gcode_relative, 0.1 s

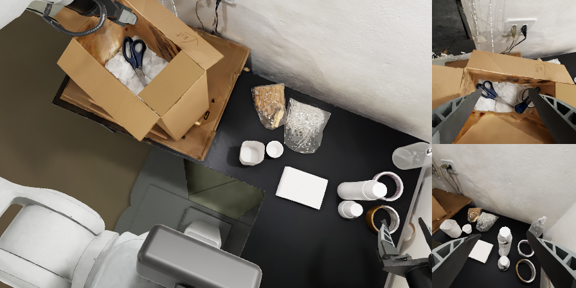R 254 -386 343, 75 29 -59, 37 -93 1, 81. L 444 366 392, 32 -26 -91, -21 -96 20, 82. Camera 146 9 1102, 15 6 -99, 39 -92 0

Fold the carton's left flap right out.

T1 G91 G1 X0.0 Y0.0 Z0.0 A0.0 B0.0 C0.0 S82.2
T2 G91 G1 X-7.7 Y-24.9 Z0.3 A-4.2 B1.0 C-0.2 S82.2
